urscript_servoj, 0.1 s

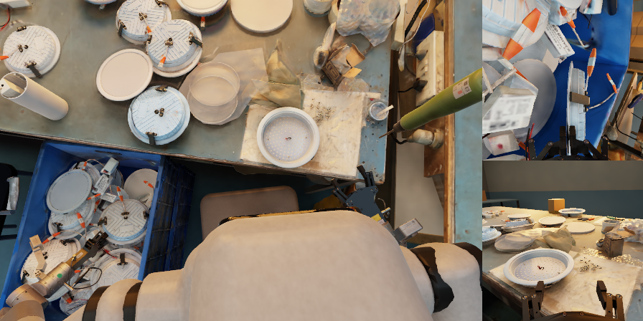R joints -79 11 13 -121 24 -46 29, 174 -240 88, 94 34 0, 34 -94 0, 70. L joints 42 51 -6 -42 -74 40 -69, 95 517 -187, 57 -52 -63, 49 -40 77, 4. Camera 127 42 778, 18 -2 -98, -12 -99 0
servoj([-1.3860, 0.1912, 0.2353, -2.1150, 0.4164, -0.8017, 0.5136]) # right
rq_move(0) # right
servoj([0.7319, 0.8922, -0.1051, -0.7351, -1.2925, 0.6980, -1.2075]) # left
rq_move(240) # left

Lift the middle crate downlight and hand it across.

servoj([0.7325, 0.8928, -0.1040, -0.7356, -1.2947, 0.6980, -1.2066]) # left
rq_move(255) # left
